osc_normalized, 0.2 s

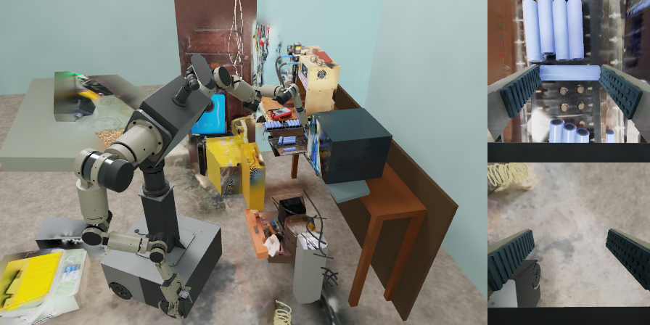R 403 -440 -237, 30 -2 -95, -2 -100 2, 76. L 642 639 72, 29 19 -94, 54 -84 0, 65. Base. Head 52 58. Camera 946 -1167 1127, -30 77 -57, 93 36 0

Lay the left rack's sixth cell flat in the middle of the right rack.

[0.000, 0.000, 0.000, 0.000, 0.000, 0.000, -1.00, -0.004, 0.003, -0.053, 0.004, 0.002, 0.001, -0.44, 0.000, 0.000, 0.000, 0.000, 0.000]
